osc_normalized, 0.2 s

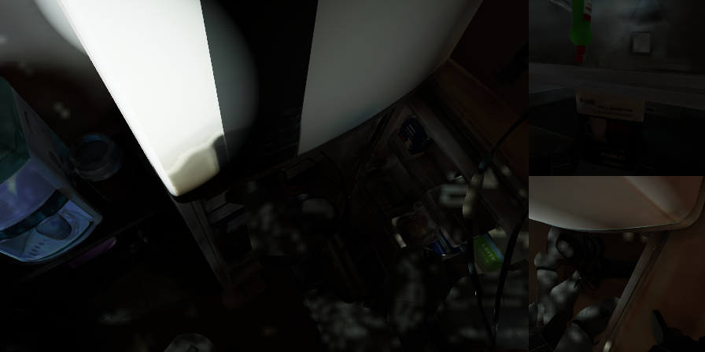R 276 -456 499, -14 64 -75, 42 -65 -63, 89. L 495 -59 337, 99 -14 0, 14 99 -6, 59. Camera 16 62 906, 46 -16 -87, -33 -95 0

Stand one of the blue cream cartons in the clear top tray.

[0.000, 0.000, 0.000, 0.000, 0.000, 0.000, -1.00, 0.001, 0.000, 0.005, 0.000, 0.000, 0.000, 0.56]
